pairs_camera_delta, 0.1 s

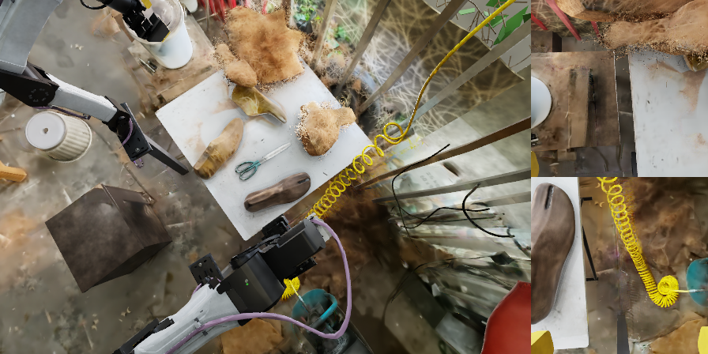R 67 148 625, 35 -3 94, 56 81 -18, 73. L -280 -407 681, 40 -10 91, 55 82 -15, 94. Camera 912, 0 -19 -98

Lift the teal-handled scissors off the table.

R: position x=-10 y=-24 z=+19 rotation rx=+0.5 ry=+1.5 rz=+2.6 grip=-2
